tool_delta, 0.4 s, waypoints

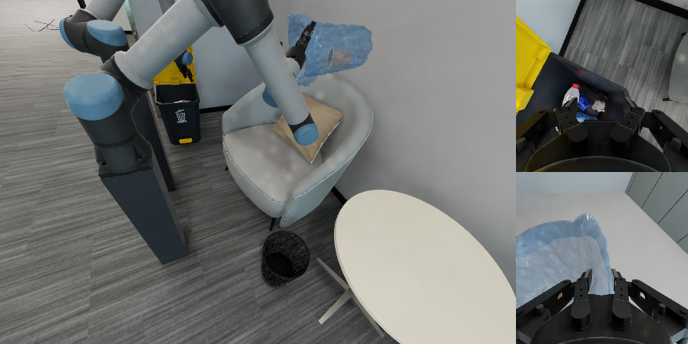R 205 173 850, 42 -52 74, -1 -82 -57, 33. L -447 700 1529, 21 96 18, 70 -2 -71, 77. Camera 1242, 8 74 67, 99 -11 0

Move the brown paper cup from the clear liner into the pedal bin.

R500500500500500500467 L598657437499517484499
